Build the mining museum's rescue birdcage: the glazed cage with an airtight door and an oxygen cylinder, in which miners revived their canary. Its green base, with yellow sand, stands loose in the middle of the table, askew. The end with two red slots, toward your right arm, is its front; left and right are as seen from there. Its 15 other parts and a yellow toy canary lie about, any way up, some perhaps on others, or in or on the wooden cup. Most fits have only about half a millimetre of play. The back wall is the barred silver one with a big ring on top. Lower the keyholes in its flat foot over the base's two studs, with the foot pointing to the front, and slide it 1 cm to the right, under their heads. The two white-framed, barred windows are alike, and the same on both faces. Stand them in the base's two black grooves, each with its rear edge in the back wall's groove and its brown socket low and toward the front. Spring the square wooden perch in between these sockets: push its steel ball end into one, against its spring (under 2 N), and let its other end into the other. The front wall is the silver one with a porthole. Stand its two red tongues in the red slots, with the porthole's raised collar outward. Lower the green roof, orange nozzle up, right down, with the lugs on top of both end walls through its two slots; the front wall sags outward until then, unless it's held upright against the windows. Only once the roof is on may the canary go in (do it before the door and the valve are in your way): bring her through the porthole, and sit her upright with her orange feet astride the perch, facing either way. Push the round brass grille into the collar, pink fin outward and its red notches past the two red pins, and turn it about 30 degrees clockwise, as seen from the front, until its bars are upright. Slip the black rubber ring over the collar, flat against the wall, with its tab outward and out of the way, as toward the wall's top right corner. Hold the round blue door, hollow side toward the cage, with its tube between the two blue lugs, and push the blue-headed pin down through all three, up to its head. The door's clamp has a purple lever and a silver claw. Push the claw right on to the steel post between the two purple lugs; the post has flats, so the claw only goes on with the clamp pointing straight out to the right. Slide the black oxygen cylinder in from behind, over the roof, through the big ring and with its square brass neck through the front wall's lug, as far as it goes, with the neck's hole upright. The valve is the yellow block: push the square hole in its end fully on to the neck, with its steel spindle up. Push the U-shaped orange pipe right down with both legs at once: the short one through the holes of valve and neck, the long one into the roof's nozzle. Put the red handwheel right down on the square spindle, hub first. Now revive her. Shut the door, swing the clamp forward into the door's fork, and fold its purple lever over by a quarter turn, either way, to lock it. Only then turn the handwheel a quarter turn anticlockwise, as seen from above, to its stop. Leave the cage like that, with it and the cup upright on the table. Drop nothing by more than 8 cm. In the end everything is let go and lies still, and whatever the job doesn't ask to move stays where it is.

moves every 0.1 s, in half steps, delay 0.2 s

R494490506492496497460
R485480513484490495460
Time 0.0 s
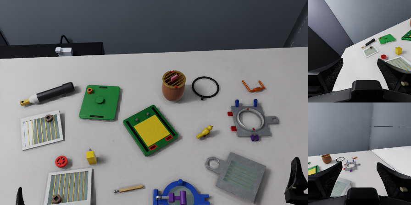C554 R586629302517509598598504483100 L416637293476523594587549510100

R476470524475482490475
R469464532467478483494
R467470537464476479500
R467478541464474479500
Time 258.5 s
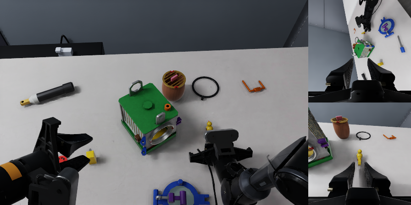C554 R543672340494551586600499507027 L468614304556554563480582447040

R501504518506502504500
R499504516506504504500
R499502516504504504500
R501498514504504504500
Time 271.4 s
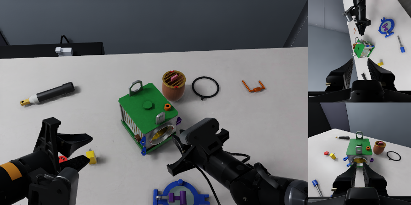C554 R515640328446544572582506557018 L468614304556554563480582447040

R497440584483504491500
R499480584479506486500
R501512582475506482500
R504528581477506482500
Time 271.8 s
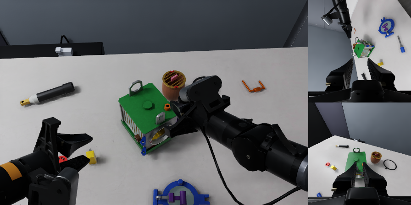C554 R513625341448546572583510555018 L468614304556554563480582447040

R504532581479506482500
R506534581481506482500
R508536579483508485500
R510538577483508487500
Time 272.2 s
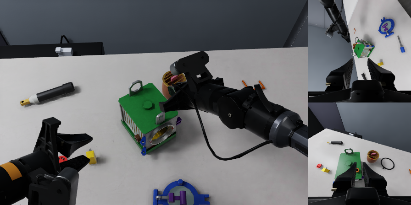C554 R513630354455560566586508550018 L468614304556554563480582447040

R510540577485508487500
R514540575485508489500
R515536569489508489500
R515530559491508491500
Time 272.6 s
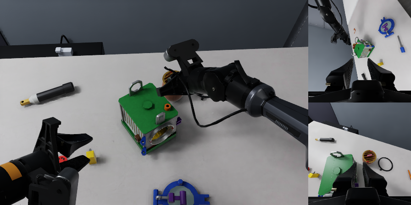C554 R514637367463569562588506546018 L468614304556554563480582447040

R512522549493506493500
R511512535494504496500
R510508529496504496500
R510506525
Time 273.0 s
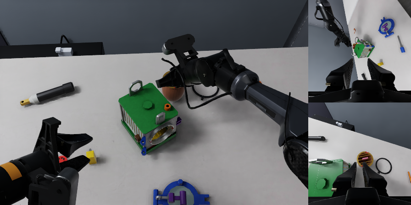C554 R515644376468575558590505543018 L468614304556554563480582447040

R508504525498504496500
R510502523
R509502519498504498500
R511502519
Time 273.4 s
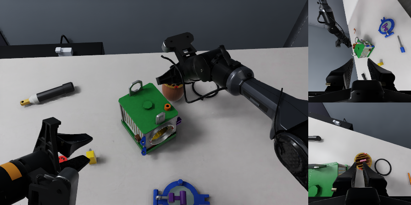C554 R516646380471576557591504542018 L468614304556554563480582447040

R509502519498504498500
R509500517
R507496511
R507494507
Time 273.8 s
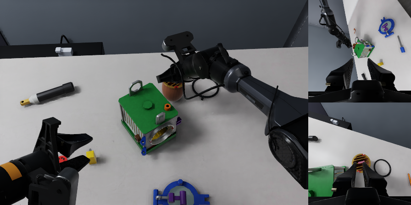C554 R516648382472577557591503541018 L468614304556554563480582447040

R506492506
R506490506
R506492504
R506492504
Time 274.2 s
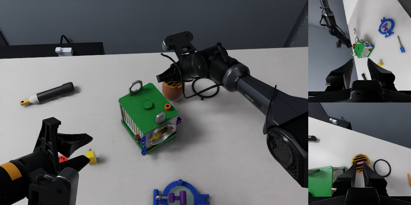C554 R517648383472578557591503540018 L468614304556554563480582447040

R506492504
R504494502
R502496502
hold
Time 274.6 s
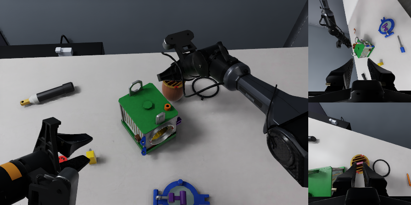C554 R517648383473578557592503540018 L468614304556554563480582447040

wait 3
R500500500500500500540
R500500500500500500540
R500500500500500500540
R500500500500500500539
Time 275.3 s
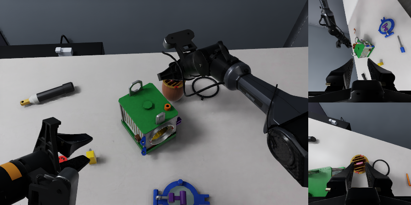C554 R517647384473578557592503540042 L468614304556554563480582447040

R500500500500500500526
R500500500500500500509
hold
hold
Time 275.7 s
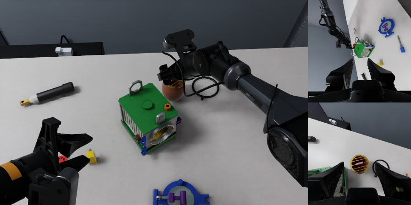C554 R517647384473578557592503540090 L468614304556554563480582447040

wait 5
R498510504
R495520508500500498500
R493530513
R491536515502500496500
R489532513
R487522511
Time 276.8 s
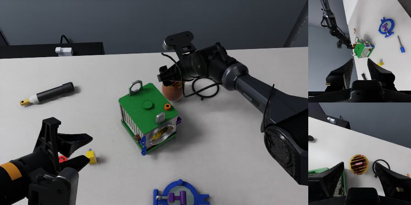C554 R518650384474578556592502539090 L468614304556554563480582447040

R485516509
R485514509
R485514507
R485514507
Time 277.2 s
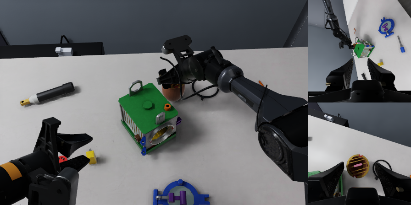C554 R518655386476579557592501539090 L468614304556554563480582447040

R485514507
R486512505
R488506503
R488502503
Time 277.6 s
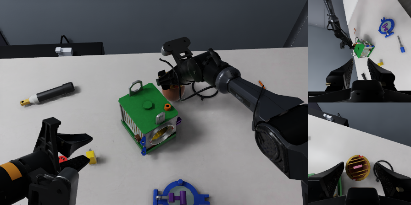C554 R517657387476579557592501539090 L468614304556554563480582447040

R488502501
R488502501
R488502501
R492502501
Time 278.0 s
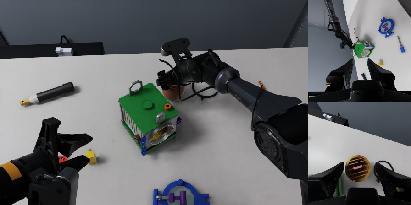C554 R517657387475578557592501539090 L468614304556554563480582447040

R496500500
hold
hold
hold
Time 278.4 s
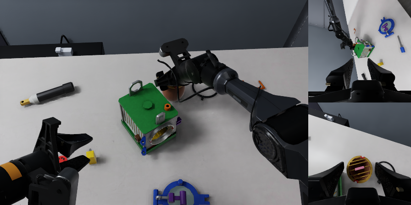C554 R516658387475578557592501540090 L468614304556554563480582447040

R500500500500500500460
R500500500500500500460
R500500500500500500460
R500500500500500500460
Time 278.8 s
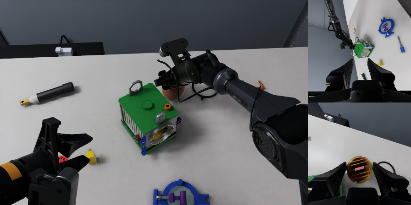C554 R516658388475578558592501540074 L468614304556554563480582447040

R500500500500500500460
R500500500500500500460
R500490500
R500480500
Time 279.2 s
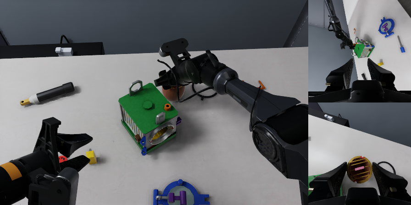C554 R516658388475578558592501540072 L468614304556554563480582447040

R511460487502502500490
R522442474
R540446455502504498490
R555456442504504496490
R563470437504506496490
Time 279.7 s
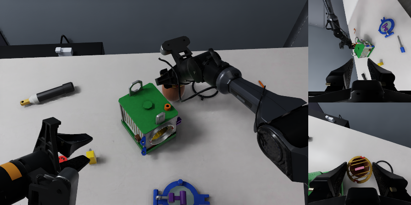C554 R517653385475578558592500539072 L468614304556554563480582447040

R565484439504506496490
R561490439504506496490
R559496436504504496490
R557506436
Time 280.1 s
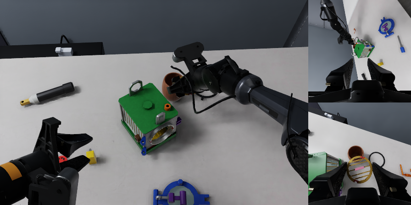C554 R526650374478578559593497538072 L468614304556554563480582447040

R555514438502502498490
R553520440
R537512461
R533516463502502498490
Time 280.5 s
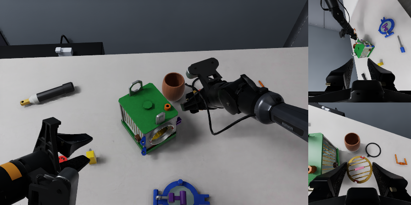C554 R534652364481579559593495537072 L468614304556554563480582447040

R534524457500502498490
R540536445
R531524460
R525530462500498502490
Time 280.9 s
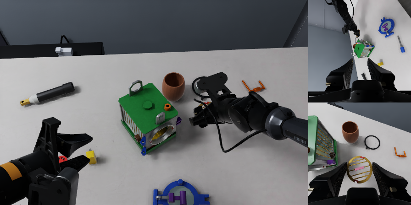C554 R540658354482579558593494537072 L468614304556554563480582447040

R519534461502496504490
R519540457502494504490
R517532467502496504490
R507528483503496508490
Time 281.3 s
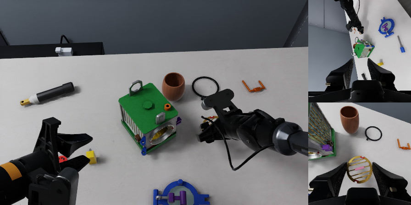C554 R544665347481580557592495539072 L468614304556554563480582447040

R501526492505494510490
R496530496505494510490
R496530494503496508490
R500528496
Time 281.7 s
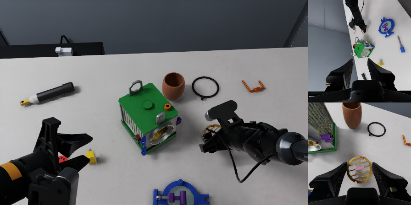C554 R544669343475578558591498542072 L468614304556554563480582447040

R504524498
R508522499
R510522499
R510522499
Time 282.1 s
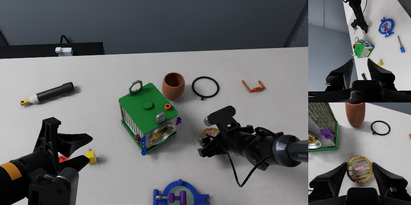C554 R543673343471576558590500544072 L468614304556554563480582447040

R510520499
R508514497
R508510497
R508508497
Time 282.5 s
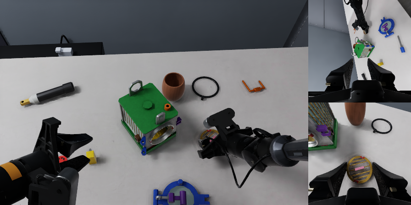C554 R543676343471576558590500544072 L468614304556554563480582447040

R508508497
R508508497
R508506497
R508504499
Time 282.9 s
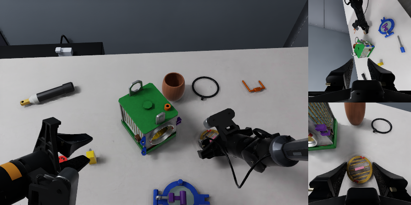C554 R543676343471576558590500544072 L468614304556554563480582447040

R506504498
R504502498
hold
hold
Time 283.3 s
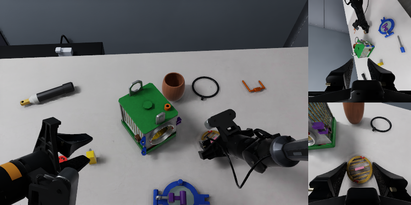C554 R544677343472576558590500543072 L468614304556554563480582447040

hold
R498500502500500500514
R498500502500500500510
R498498502500500500507
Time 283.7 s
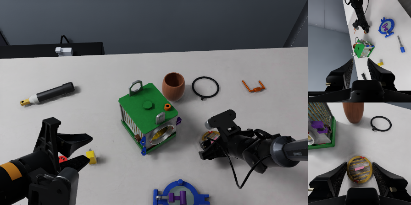C554 R544677342472577558590500543073 L468614304556554563480582447040

R498500500
hold
hold
R500488496
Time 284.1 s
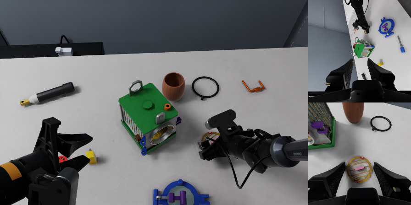C554 R544677343472577558590500543082 L468614304556554563480582447040

R503476492
R508464481500494494500
R511456469501488488500
R515466457500480476500
R516480451499474468500
R516490451499468462500
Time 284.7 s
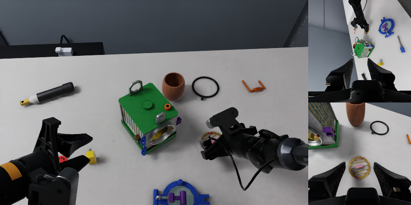C554 R545671341473577558589497546082 L468614304556554563480582447040

R516492453499464460500
R515494457499464460500
R517496459499464462500
R519498463497464462500
